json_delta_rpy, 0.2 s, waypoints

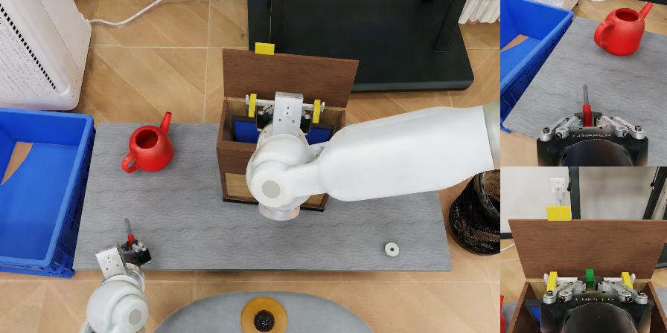R 562 -41 508, 79 -10 -61, -12 -99 1, 12. L 372 302 216, 62 19 -76, 33 -94 3, 14. Camera 84 27 1233, 43 0 -90, 0 -100 0

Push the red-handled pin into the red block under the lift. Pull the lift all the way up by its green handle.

{"right": {"position": {"x": 0.0, "y": 0.0, "z": 20.8}, "rotation": {"roll": 0.1, "pitch": -0.2, "yaw": -0.1}, "grip": 0.00}, "left": {"position": {"x": 2.5, "y": -24.5, "z": 27.4}, "rotation": {"roll": -5.4, "pitch": -1.4, "yaw": -1.4}, "grip": 0.00}}
